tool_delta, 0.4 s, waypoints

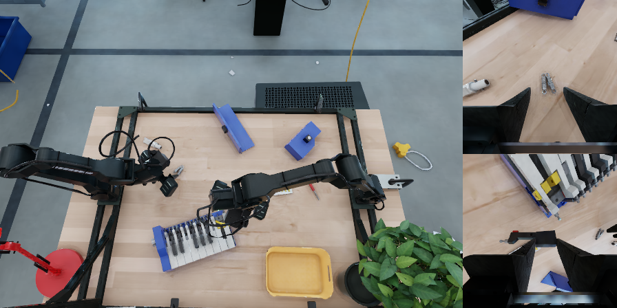R -4 926 250, -21 96 17, -90 -26 34, 34. L -242 977 383, 50 76 41, 65 -2 -76, 55. Camera 1013, -1 91 42, 100 2 0

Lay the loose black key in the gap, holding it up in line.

R541441524508460425489 L500500500500500500499
